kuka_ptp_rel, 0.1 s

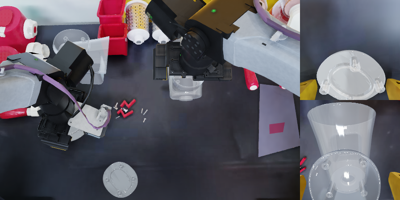R joints 44 103 85 -62 10 43, 287 -73 137, 25 0 -97, 0 -100 0, 92. L joints -30 93 46 -44 0 73, 208 190 16, -2 0 -100, -97 23 2, 74. Camera -14 4 726, 37 0 -93, 1 -100 0

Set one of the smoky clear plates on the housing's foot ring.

R: PTP_REL {A1 0.00, A2 0.03, A3 0.89, A4 -0.88, A5 0.00, A6 0.00}
R: GRIP(93.0)
L: PTP_REL {A1 1.59, A2 -1.39, A3 0.85, A4 -2.09, A5 2.28, A6 0.94}
L: GRIP(58.4)
